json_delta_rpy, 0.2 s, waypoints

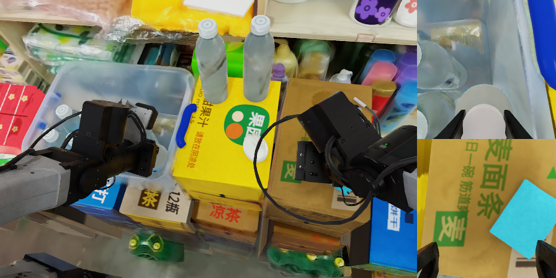R 307 -97 57, 43 1 -90, 6 -100 2, 78. L 295 266 26, 56 -7 -83, -13 -99 0, 30. Camera 63 30 590, 43 17 -89, 19 -98 -10

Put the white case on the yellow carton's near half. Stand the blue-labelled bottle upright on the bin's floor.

{"right": {"position": {"x": 10.0, "y": -19.3, "z": 7.7}, "rotation": {"roll": 1.8, "pitch": -0.4, "yaw": -15.5}, "grip": 0.85}, "left": {"position": {"x": -7.0, "y": 1.1, "z": -7.5}, "rotation": {"roll": 0.1, "pitch": 2.0, "yaw": 0.0}, "grip": 0.00}}
